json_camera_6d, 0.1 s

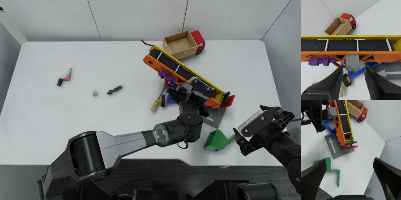R 286 59 610, -10 -37 93, 71 -68 -19, 90. L 130 -25 743, 12 -43 89, 83 54 14, 40. Camera 847, -2 -40 -92
{"right": {"position": [0.286, 0.059, 0.610], "rotation": [-0.699, -0.635, -0.328, 0.707, -0.681, -0.191], "gripper": 0.090}, "left": {"position": [0.130, -0.025, 0.743], "rotation": [0.542, -0.726, -0.423, 0.831, 0.537, 0.142], "gripper": 0.040}}

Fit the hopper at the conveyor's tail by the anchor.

{"right": {"position": [0.286, 0.059, 0.611], "rotation": [-0.699, -0.636, -0.327, 0.708, -0.681, -0.189], "gripper": 0.090}, "left": {"position": [0.098, -0.014, 0.722], "rotation": [0.559, -0.743, -0.367, 0.822, 0.555, 0.130], "gripper": 0.080}}
